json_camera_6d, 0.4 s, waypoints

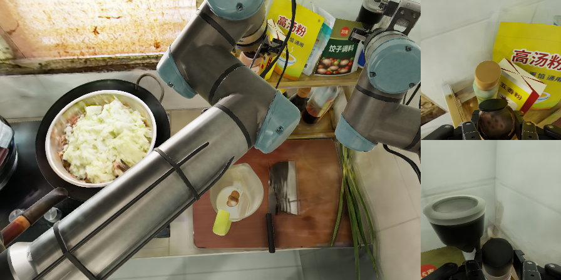R 400 -238 683, 40 -42 82, 88 42 -21, 44. L 100 -215 679, 23 -5 97, 90 38 -19, 47. Camera 911, 0 -45 -90
{"right": {"position": [0.400, -0.238, 0.683], "rotation": [0.257, -0.804, -0.536, 0.881, 0.423, -0.213], "gripper": 0.044}, "left": {"position": [0.100, -0.215, 0.679], "rotation": [0.365, -0.922, -0.130, 0.902, 0.385, -0.193], "gripper": 0.047}}

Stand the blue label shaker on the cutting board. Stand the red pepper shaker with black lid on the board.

{"right": {"position": [0.399, -0.248, 0.657], "rotation": [0.257, -0.802, -0.539, 0.881, 0.424, -0.211], "gripper": 0.004}, "left": {"position": [0.102, -0.226, 0.652], "rotation": [0.369, -0.919, -0.137, 0.901, 0.390, -0.191], "gripper": 0.007}}
